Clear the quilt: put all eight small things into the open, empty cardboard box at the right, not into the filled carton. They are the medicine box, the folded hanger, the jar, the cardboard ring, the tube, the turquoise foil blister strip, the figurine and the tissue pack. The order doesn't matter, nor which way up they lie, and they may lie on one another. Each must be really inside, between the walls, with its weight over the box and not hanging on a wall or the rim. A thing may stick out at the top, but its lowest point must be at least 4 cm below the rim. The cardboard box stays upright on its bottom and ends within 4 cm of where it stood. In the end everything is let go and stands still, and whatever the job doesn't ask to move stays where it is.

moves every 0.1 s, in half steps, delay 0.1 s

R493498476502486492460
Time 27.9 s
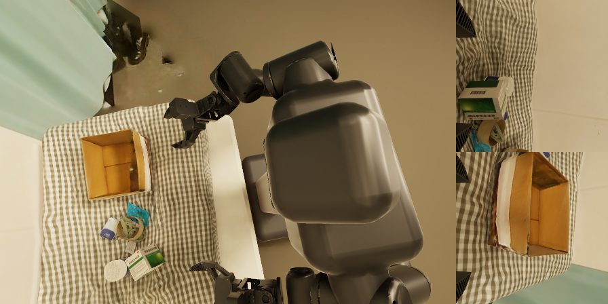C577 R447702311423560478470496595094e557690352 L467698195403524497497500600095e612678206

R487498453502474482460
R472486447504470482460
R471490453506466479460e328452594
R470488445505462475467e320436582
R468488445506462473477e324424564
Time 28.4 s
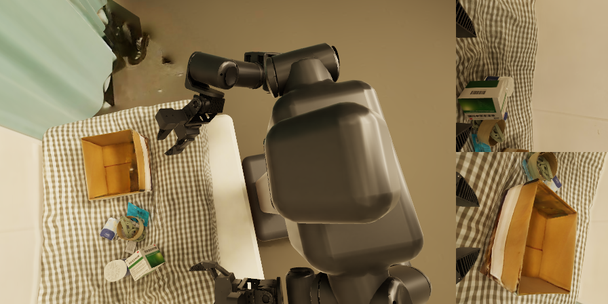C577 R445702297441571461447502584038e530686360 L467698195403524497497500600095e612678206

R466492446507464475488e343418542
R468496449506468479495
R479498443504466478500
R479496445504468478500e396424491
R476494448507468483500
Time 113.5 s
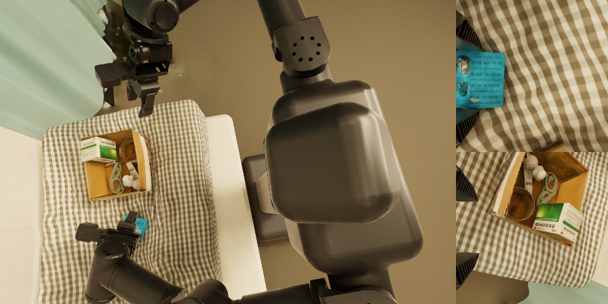C577 R426687327458587473446500584061e509622393 L411741235480597515523490597070e489645201

L503470496
L504442493
L497406487507498507490
L496388489512496513490
L495382495513494515490
L494380511513494517490
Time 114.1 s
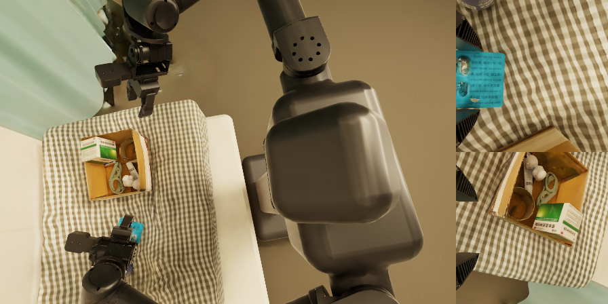C577 R426687327458587473446500584061e509622393 L413724232476595519521486597070e492643187

L489392536515494517490
L484404558515494517490e509510487
L486438571512496513490e500520512
L483464576512496511490
L483478574510496510490
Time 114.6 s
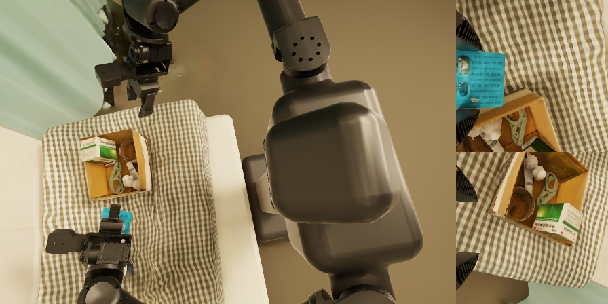C577 R426687327458587473446500584061e509622393 L410702246462588529518477596070e495644180

L489486543505498507490
L489492543505498507490
L482494558506496509490
L485496576508498510490
L490496547505498505490
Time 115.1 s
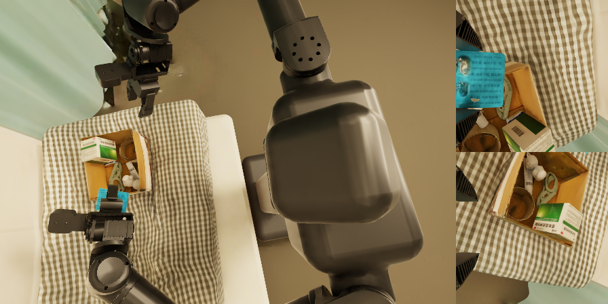C577 R426687327458587473446500584061e509622393 L407700258456584532517473595070e494647186

L491498545505498505490
L482498558507496507490
L485502574508496510490
L489502543505496505490
L493510544505498505490
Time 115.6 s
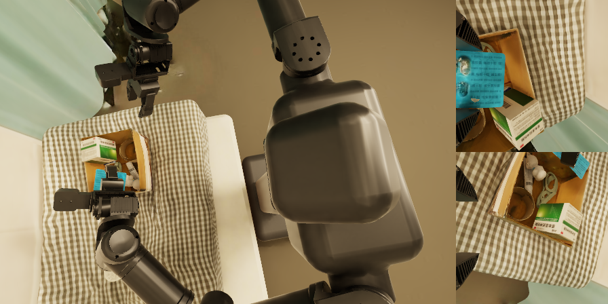C577 R426687327458587473446500584061e509622393 L404700273450579535516469594070e492651193

L485514556509496508490
L492522572509496508490
L494514540505496505490
L500526529503498505490
L497534524505496507490e504512509
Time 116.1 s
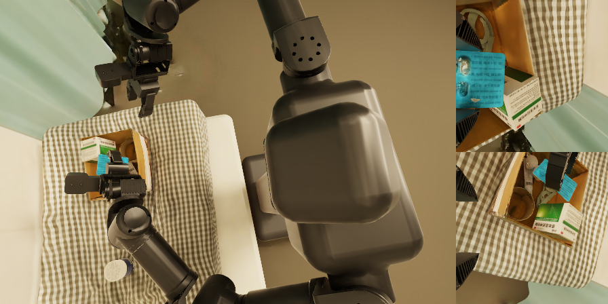C577 R426687327458587473446500584061e509622393 L401704285444573538515464592070e493655201

L506540532505498505490e504512511
L503532523
L501520515
L501518506
L500516500
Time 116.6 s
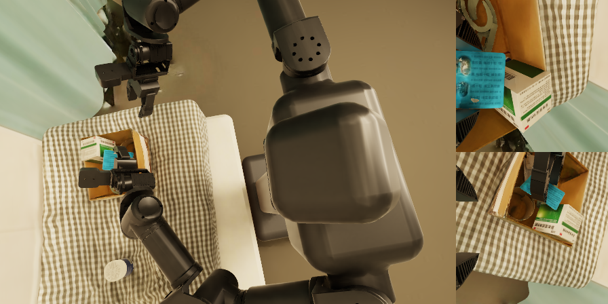C577 R426687327458587473446500584061e509622393 L403711291442571540516462591070e494658203

L502518498
L500516498
L498514498
L498514500
L500514500
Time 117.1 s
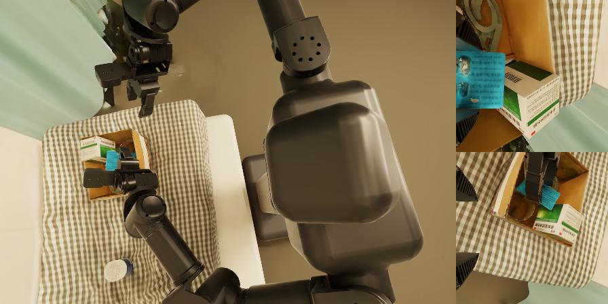C577 R426687327458587473446500584061e509622393 L403715291442571540516462591070e495659203

L500510498
L498504498e497492493
L496500497e495490493
L496500497
L496498497
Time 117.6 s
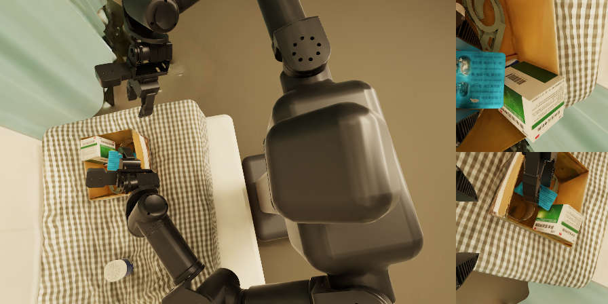C577 R426687327458587473446500584061e509622393 L404717291442571540516462591070e494659204

L496498497
L496498497
L496498497
L496498497
L496500497
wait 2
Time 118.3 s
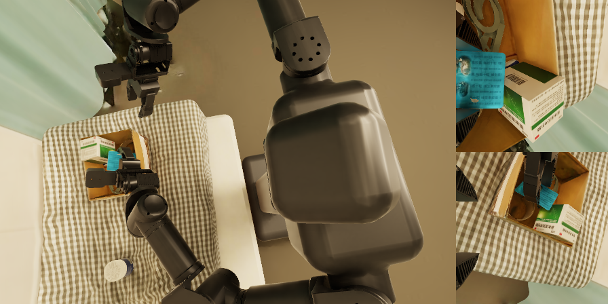C577 R426687327458587473446500584061e509622393 L404717291442571539516462591070e494659203

hold
L500500500502500502514
L500500500502500502509
L502500500500500500507
L505500505
L503498505
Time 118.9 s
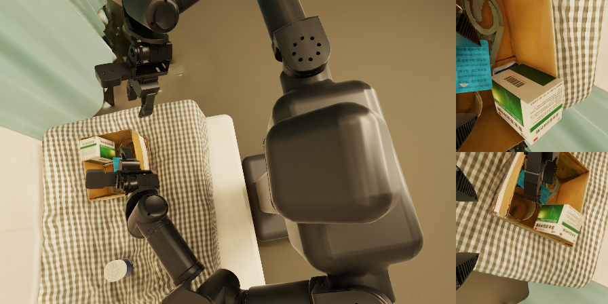C577 R426687327458587473446500584061e509622393 L403717290441571539515462591079e494659203

L502498502
hold
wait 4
L493470494500502500500
L488442489498504500500
L483426452493512503500
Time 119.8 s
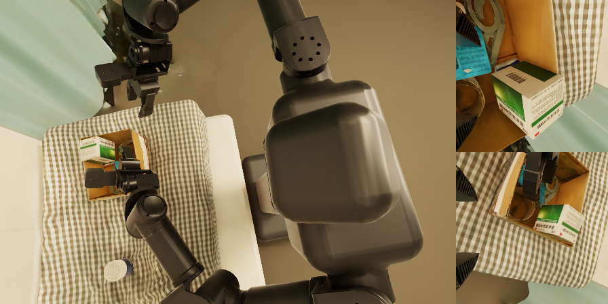C577 R426687327458587473446500584061e509622393 L403714290442571540516462591079e494658202

L488430420489518504500
L488454408487516503500
L497472424489514504500
L504488427491514502500
L502494451493508503500
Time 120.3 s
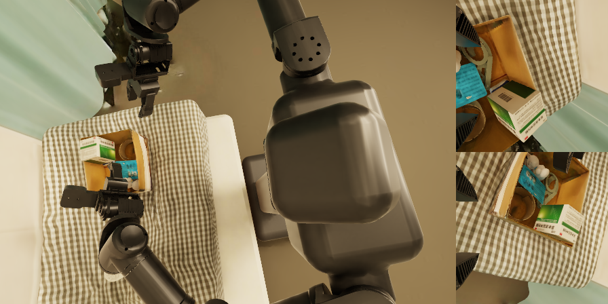C577 R426687327458587473446500584061e509622393 L402703273447574542530470591079e493647189

L500494449493508503500
L508498440491514502500
L503498417489512502500
L502498451494508501500
L502498451493508503500
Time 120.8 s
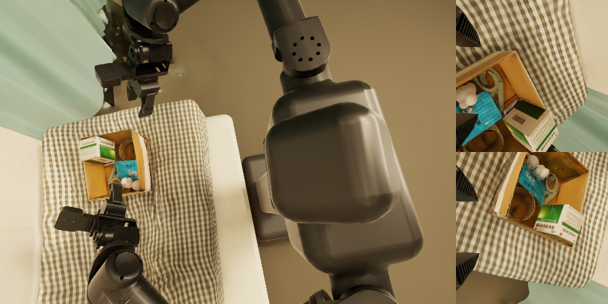C577 R426687327458587473446500584061e509622393 L404702257450576542539476589079e495642178

L506500438491512502500
L504500419489512502500
L502498449494508501500e510496480
L502500449494508501500e512498482
L508500440494512501500
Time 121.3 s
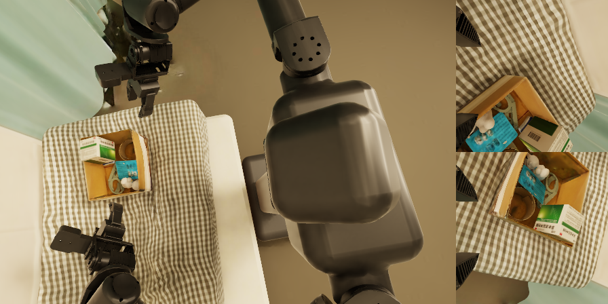C577 R426687327458587473446500584061e509622393 L405702244453578543548482586079e498639172

L506500422489512502500
L502498451491508502500
L504498452494508501500
L508500438492514500500
L505500417489512502500
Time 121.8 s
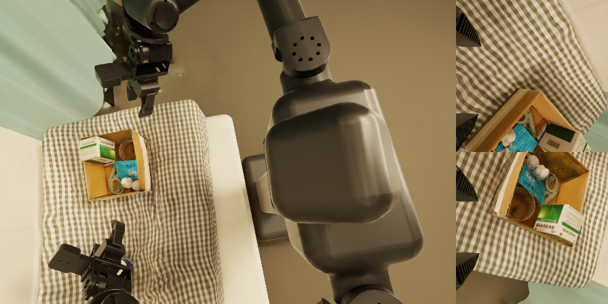C577 R426687327458587473446500584061e509622393 L407702230457580543557487581079e502636166

L502498449493508503500
L502500449493508503500
L506502440492512500500
L504504421489512502500e521494478
L500502449493508503500e513502486
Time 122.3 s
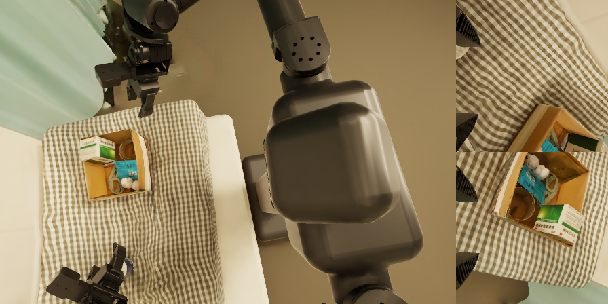C577 R426687327458587473446500584061e509622393 L408703215461582541565493575079e506632161

L503512456496506501500
L504518452494510501500
L502520441492508500500
L499514453494508501500
L500508469
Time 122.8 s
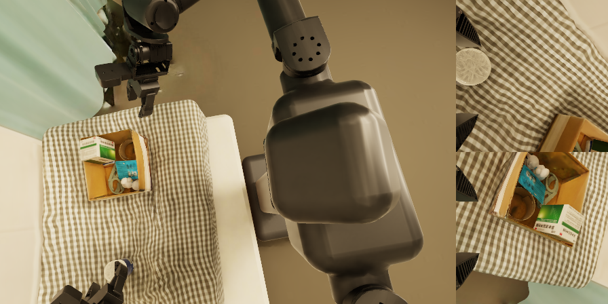C577 R426687327458587473446500584061e509622393 L409706203464584540572498570079e508632158

L498514481
L496520491
L497524493498502500500
L499520496
L497516495
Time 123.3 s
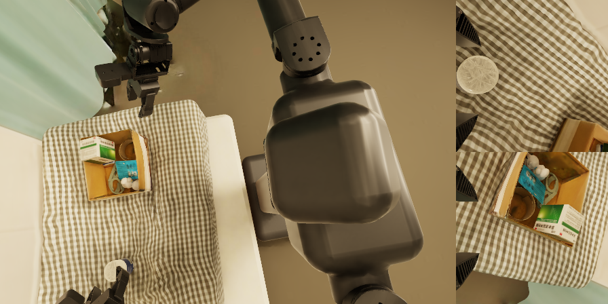C577 R426687327458587473446500584061e509622393 L409710199464584540573499568079e509633158

L499518496
L498518498
L498516498
L498510498
L498504498
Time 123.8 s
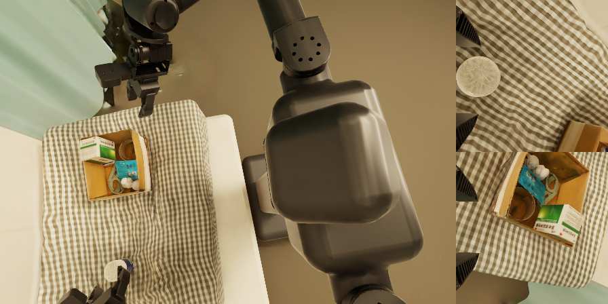C577 R426687327458587473446500584061e509622393 L408713199464584540573499568079e508635159

hold
hold
L496522497503502495500
L493540496509502487500
L495536493506500489500
L495530495
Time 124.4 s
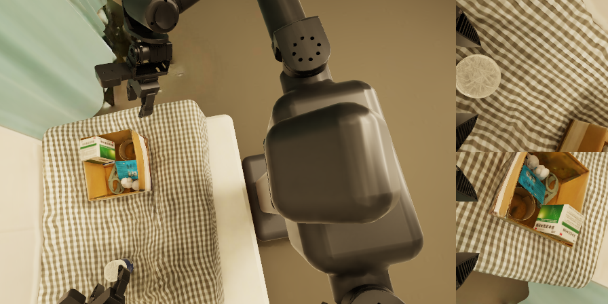C577 R426687327458587473446500584061e509622393 L408718199469585544574493567079e505636162

L496528501
L499530506
L498526502
L498516500
L500512500
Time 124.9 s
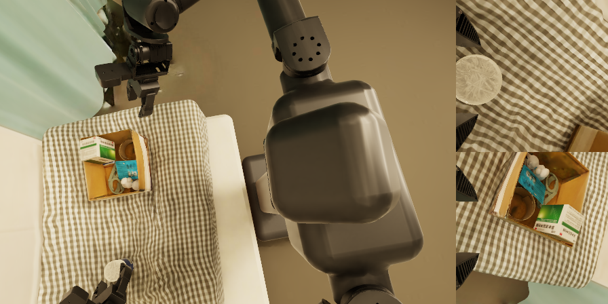C577 R426687327458587473446500584061e509622393 L407724200470585544574492567079e503640165

L498512502
L500516502
L500516502
L498516502
L498510502
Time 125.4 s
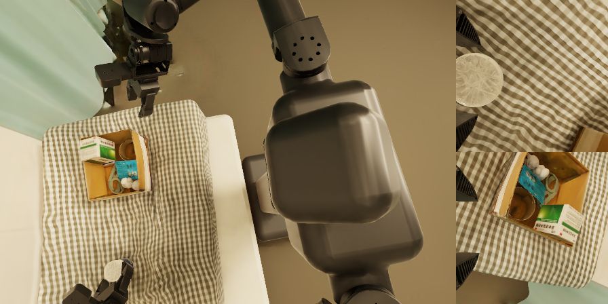C577 R426687327458587473446500584061e509622393 L406727200470585544574492567079e503641166

L500506498
hold
hold
hold
L500502498500498498470
L500500498500498498470
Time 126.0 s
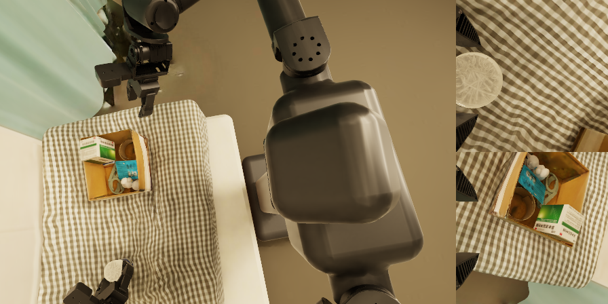C577 R426687327458587473446500584061e509622393 L407728200470585544574492567076e503642167

L500500502500500500476
L500498502500500500486
L500498502500500500486
L500500500500500500486
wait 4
L501470494
L505442487
L502410478504500503490
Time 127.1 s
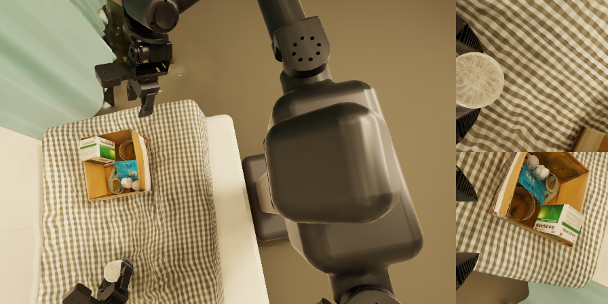C577 R426687327458587473446500584061e509622393 L407725199470585544573491567063e503640165

L505396476505500503490
L502386482505500505490
L500382490505500505490
L492390519505500505490
L485398542505500505490e495476503
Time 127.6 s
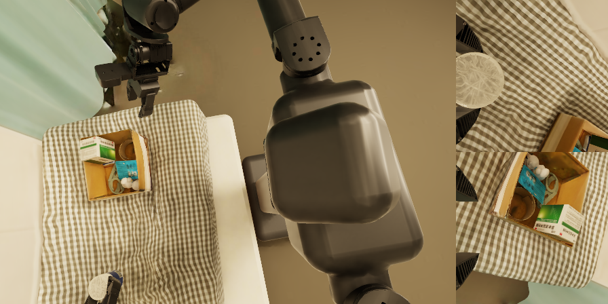C577 R426687327458587473446500584061e509622393 L408697196468582547573490568063e507629158

L481430563505502505490e482494517
L479460571505502505490
L484480570
L482486570504500501490
L477490571
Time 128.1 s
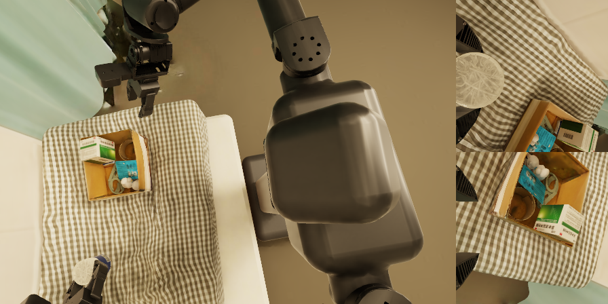C577 R426687327458587473446500584061e509622393 L404686213466580550574490567063e503627163

L480498569504500503490
L481500572505500503490
L480500569
L480500569504500501490
L479500571e475520544
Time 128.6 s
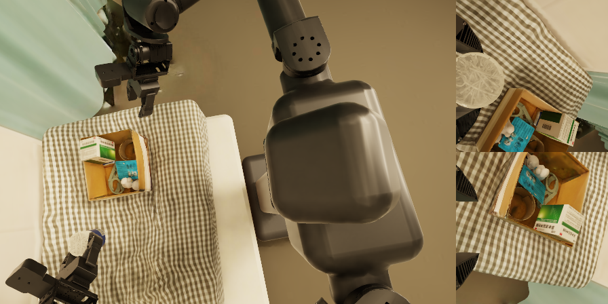C577 R426687327458587473446500584061e509622393 L398686231465578552574489566063e496629173

L480502567504498501490e477522544
L481500572506498501490
L482500570505500503490
L482502570
L480502569504500501490
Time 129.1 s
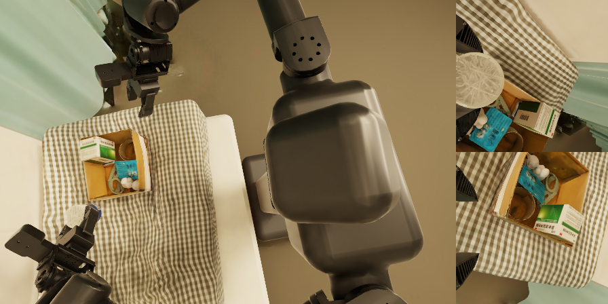C577 R426687327458587473446500584061e509622393 L394686247463576554574489566063e491631183

L480508569506498501490
L483516566
L486524567504500501490
L490534559504500503490
L496550548
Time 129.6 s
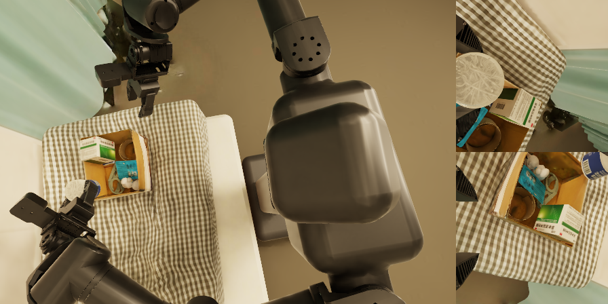C577 R426687327458587473446500584061e509622393 L390690267461573557574488566063e487635197

L501558545504498501490
L505560534
L509560516
L509552508502500500490
L506540509
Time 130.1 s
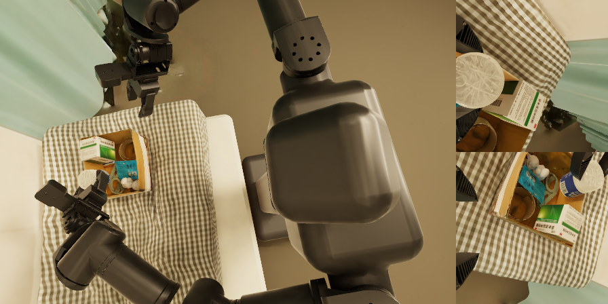C577 R426687327458587473446500584061e509622393 L391702274461571558574487566063e488641202

L505528503
L504522501
L504520501
L504522499
L504518499
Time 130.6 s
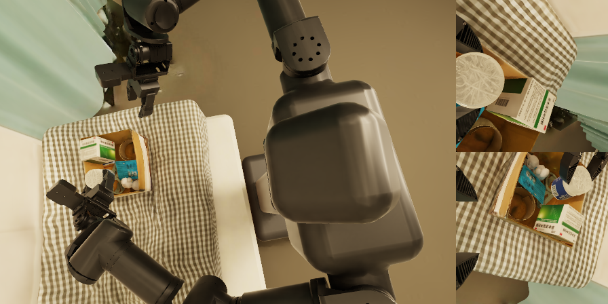C577 R426687327458587473446500584061e509622393 L392709275461571559574487566063e489645203

L502518498
L502516498
L502518498
L502512498
L500506498
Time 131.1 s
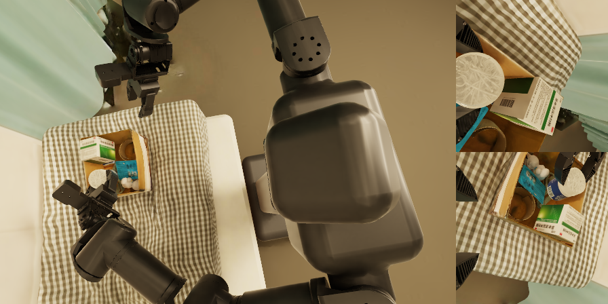C577 R426687327458587473446500584061e509622393 L393712275461571559574487566063e489647203

hold
hold
hold
L500502498500500500514
L500502498500500500510
L500502498500500500508
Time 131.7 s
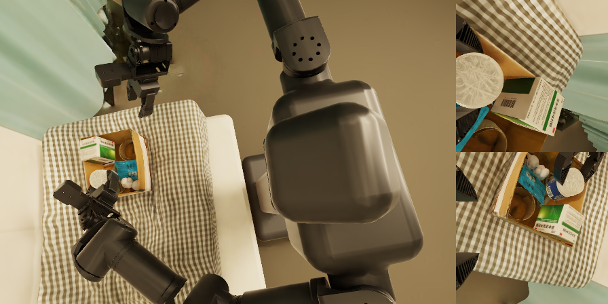C577 R426687327458587473446500584061e509622393 L393712275461571559574487566067e489647203

hold
hold
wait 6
L499472494
L498444487
L497412475
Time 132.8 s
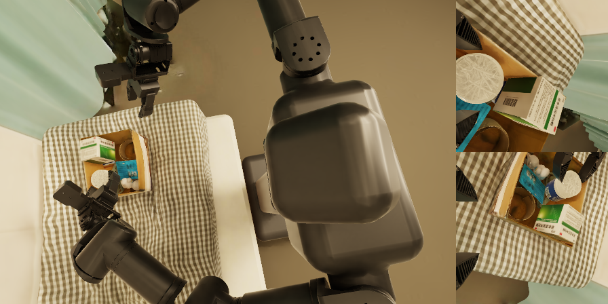C577 R426687327458587473446500584061e509622393 L393710274461571559574486566073e489646200

L504400468
L519418459
L533442458
L539462459
L545476460
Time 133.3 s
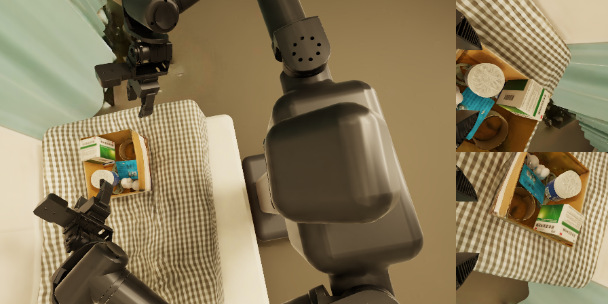C577 R426687327458587473446500584061e509622393 L399692263460571558574487566073e492641185

L551488457
L554494454
L553492460
L546494464
L539496469
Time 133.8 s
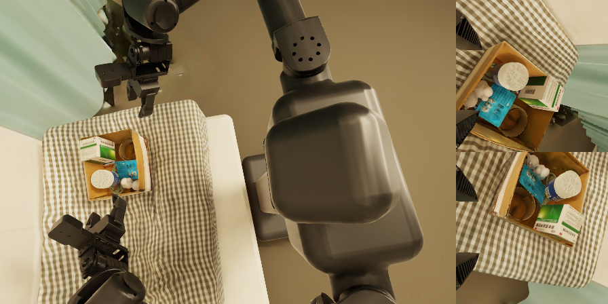C577 R426687327458587473446500584061e509622393 L411690253460571559574487566073e500643171

L532496474
L519496486
L515498489e513512488
L515498489e515512489
L515498487
